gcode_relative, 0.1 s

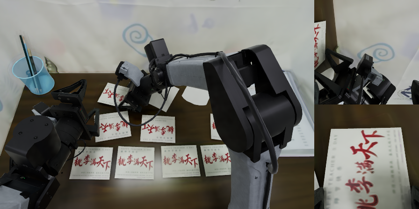R 416 15 20, 14 69 -71, 93 -34 -14, 89. L 335 105 142, 92 -32 -23, 28 11 95, 98. Camera 62 -15 580, 48 -11 -87, -11 -99 6

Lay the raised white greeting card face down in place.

T1 G91 G1 X-2.0 Y-2.0 Z7.0 A1.9 B3.2 C-2.0 S85.9
T2 G91 G1 X0.7 Y-4.2 Z-0.2 A0.0 B0.0 C0.0 S98.2
